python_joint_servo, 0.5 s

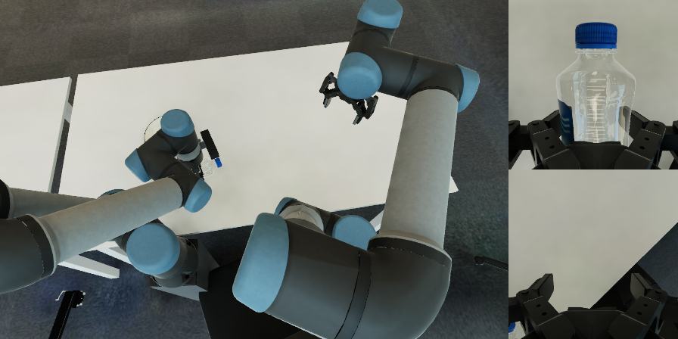R joints -204 -116 117 -89 -90 17, 326 -252 311, -3 1 -100, -66 -75 1, 85. L joints -223 -110 151 -131 -90 26, 275 182 78, 0 1 -100, -93 -37 0, 55. Camera -165 -5 954, 45 0 -89, -4 -100 -2
right.servo_j([-3.569, -2.027, 2.040, -1.555, -1.573, 0.302])
right.gripper.move(0.085)
left.servo_j([-3.884, -1.920, 2.635, -2.280, -1.566, 0.449])
left.gripper.move(0.055)

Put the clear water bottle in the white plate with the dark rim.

left.servo_j([-3.429, -1.600, 2.314, -2.282, -1.565, 0.904])
left.gripper.move(0.015)
